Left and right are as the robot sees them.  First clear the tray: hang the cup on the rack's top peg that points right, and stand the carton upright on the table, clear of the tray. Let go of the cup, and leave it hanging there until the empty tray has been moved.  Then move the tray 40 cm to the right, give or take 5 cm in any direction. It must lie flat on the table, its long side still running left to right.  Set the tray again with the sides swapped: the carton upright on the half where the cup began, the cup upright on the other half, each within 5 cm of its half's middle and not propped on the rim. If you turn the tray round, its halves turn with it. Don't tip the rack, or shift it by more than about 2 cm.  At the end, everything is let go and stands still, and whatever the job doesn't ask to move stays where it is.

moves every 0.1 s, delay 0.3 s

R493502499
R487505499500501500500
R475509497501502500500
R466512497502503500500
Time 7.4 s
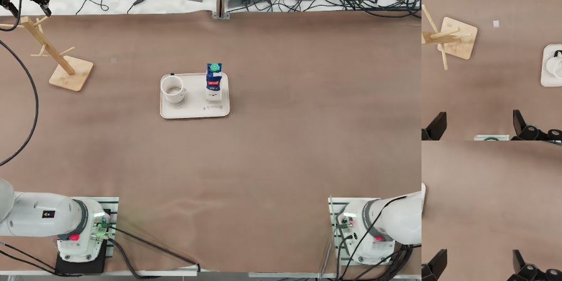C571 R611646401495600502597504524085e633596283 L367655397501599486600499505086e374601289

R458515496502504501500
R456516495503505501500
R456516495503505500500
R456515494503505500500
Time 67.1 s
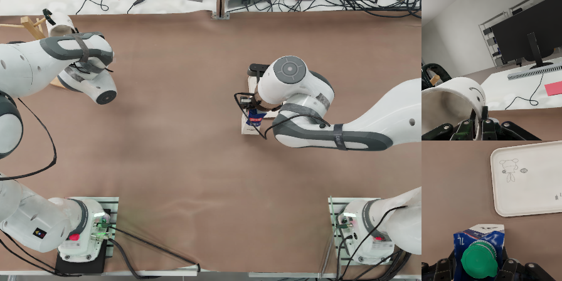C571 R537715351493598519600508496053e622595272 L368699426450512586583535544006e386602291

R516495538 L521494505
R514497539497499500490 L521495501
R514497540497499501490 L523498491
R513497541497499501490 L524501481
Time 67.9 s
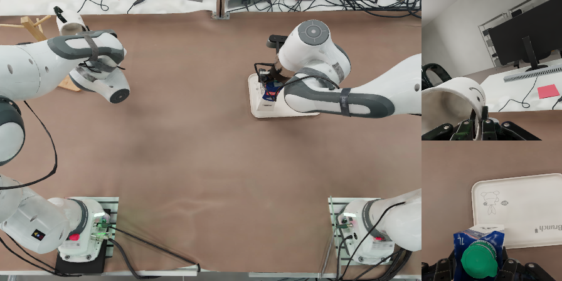C571 R552713374494598520600507495053e623596279 L379696425449511586583535544006e389602290

R505510527497499501490 L535508469491503498494
R502514520497499501490 L537509473489504497494
R498516513498499502490 L539511476487505496494
R495516510 L541512478486505495494
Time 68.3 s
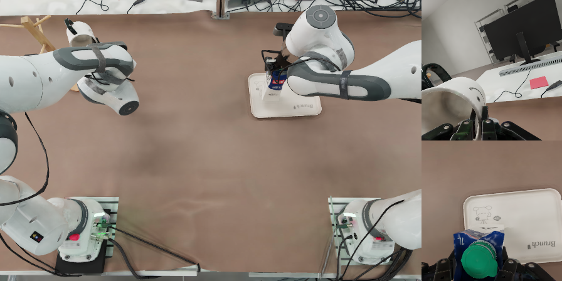C571 R559714388494598520600507495053e622598286 L389700413451516585583537541006e389600284

R493514507 L541512478485505495494
R493512506 L542512478485505495494
R494509505 L542512479486505495494
R494507505 L543513479486505495494
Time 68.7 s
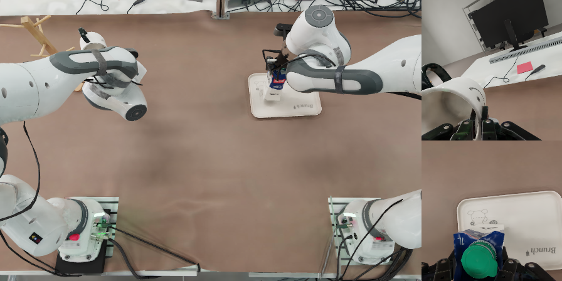C571 R561721391495598518600506495053e621601291 L401704405454529584585540533006e388598279

R495506504 L543513480486505495494
R495505504 L544513481486506495494
R495502504 L545512482486506495494
R495500503 L545511484486505495494
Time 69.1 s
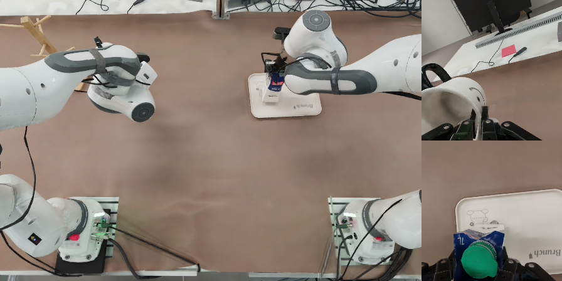C571 R561725391494598517600507495053e620602293 L413708397458544579588541524006e387597276

R495500503 L546510485487505495494
R495500503 L547510486487505495494
R495500503 L547511486487505495494
R495500503 L548512486487505494494
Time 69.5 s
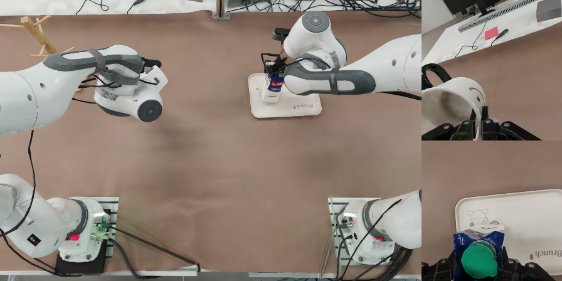C571 R561726391494598517600507495053e620602294 L424713389464558573590541513006e387597275

R495501503 L548514487487505494494
R497500502 L549515488487504495494
R497500501 L549517489486504495494
R497500501 L551519490486504495494
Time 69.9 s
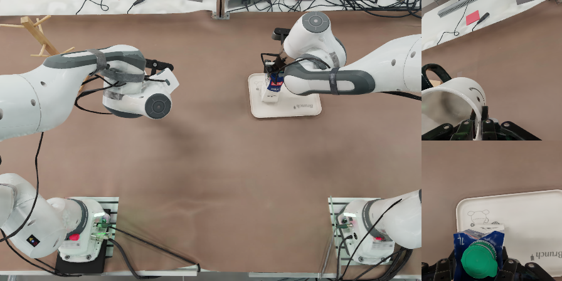C571 R560726392494598518600507496053e620603294 L436716381469570564592538502006e389597274

R497500501 L552521490486504495494
R497500501 L553522491486504495494
R497500501 L553522491486504495494
R497500501 L553522491487504495494
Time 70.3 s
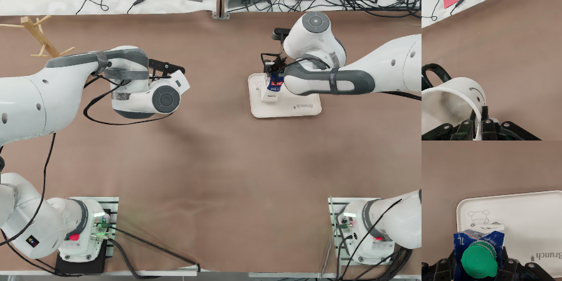C571 R560726392493598518600507496053e620603294 L448719373475581553594534493006e391597274

R497500501 L553522492487503495494
R497500501 L553522491486503495494
L553523491486503495494
L552522491486502496494
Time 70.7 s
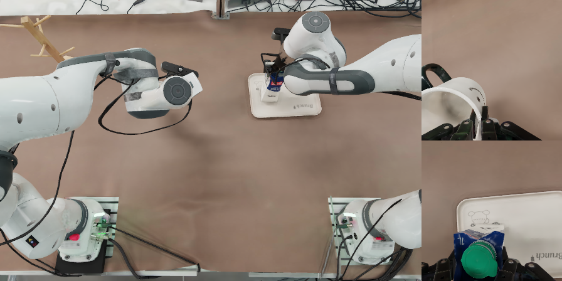C571 R560726392493598518600508496053e619603294 L460723365480589541594528483006e395599277

L551522492486502496494
L551522492486502496494
L551523492486502496494
L550524493486501496494
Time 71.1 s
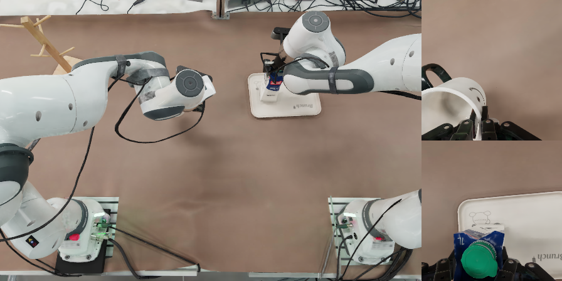C571 R559726393493598518600508496053e619603295 L473727358486595527594521475006e400601280

L545527495487500496494
L541530498488500496494
L533532502491499497494
L526533506493498498494
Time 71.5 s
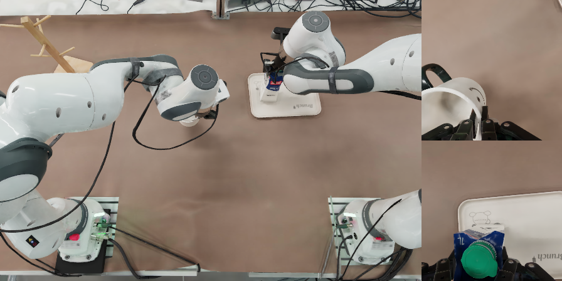C571 R559726393493598518600508496053e619603295 L485731350490599514594514467006e406605285

L520532508495498498494
L516531510496497498494
L513524511497497498494
L512522512498497498494
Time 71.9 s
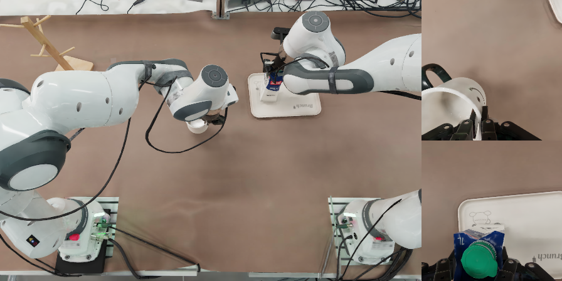C571 R559726393492598518600508496053e619603295 L493738347492600505593509464006e411610290

L512521512499497497494
L512519512500496497494
L511519512500496497494
L510520512500496497494
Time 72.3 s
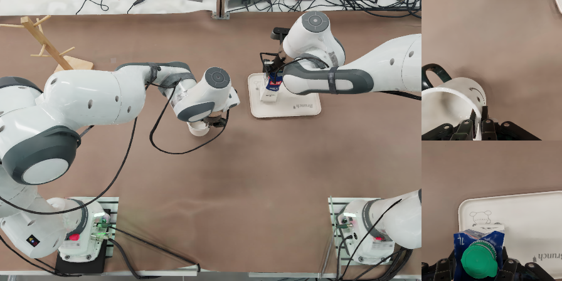C571 R559726393492598518600508496053e619603295 L494743346491600502592509463006e413612292

L510519512500496498494
R502500499 L509519513500496498494
R502500499 L509520513500496498494
L510518514501496498494
